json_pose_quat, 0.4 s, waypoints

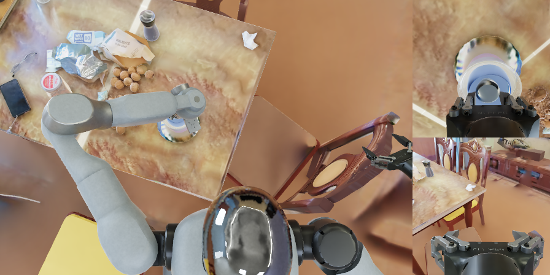R 299 -473 300, 76 29 -58, 37 -93 1, 102. L 492 157 98, 29 17 -94, -42 91 3, 44. Camera -12 57 1337, 31 0 -95, -3 -100 0
{"right": {"position": [0.299, -0.473, 0.300], "rotation": [0.080, -0.872, -0.168, -0.454], "gripper": 0.102}, "left": {"position": [0.492, 0.157, 0.098], "rotation": [0.164, -0.210, 0.962, 0.051], "gripper": 0.044}}

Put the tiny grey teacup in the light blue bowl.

{"left": {"position": [0.492, 0.158, 0.096], "rotation": [0.164, -0.213, 0.962, 0.052], "gripper": 0.060}}
